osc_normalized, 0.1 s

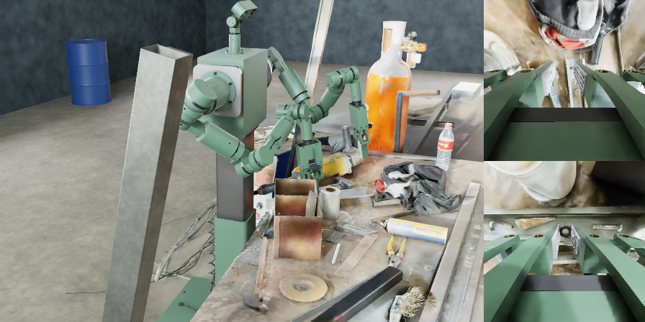R 369 51 62, 13 9 -99, -81 -56 -16, 18. L 536 220 191, 18 9 -98, 47 -88 0, 32. Base. Camera 718 -1845 892, -31 89 -34, 95 33 0

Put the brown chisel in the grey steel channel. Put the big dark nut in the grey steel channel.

[0.000, 0.000, -0.073, 0.000, 0.000, 0.000, 0.91, 0.000, 0.000, 0.000, 0.000, 0.000, 0.000, 0.25, 0.000, 0.000, 0.000]
